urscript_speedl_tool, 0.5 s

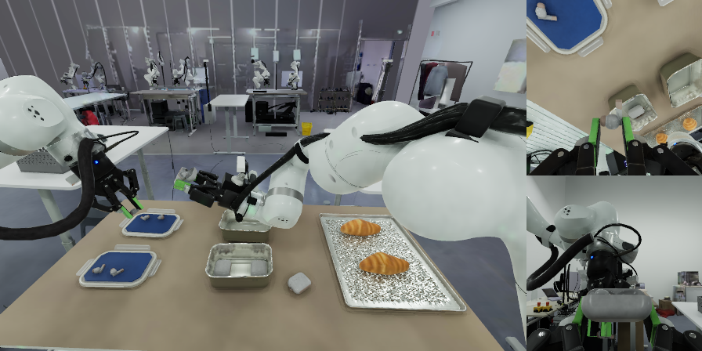R -216 276 543, -89 -44 -10, -11 1 99, 60. L -339 348 502, 42 91 5, 46 -26 85, 23. Camera 575, 0 44 90, 100 -1 0

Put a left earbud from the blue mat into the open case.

speedl(in_tool([0.000, 0.000, 0.000, 0.00, 0.00, 0.00]), a=5) # right
rq_move(195) # right
speedl(in_tool([-0.162, 0.185, -0.113, -0.27, -0.63, -0.92]), a=5) # left
rq_move(255) # left
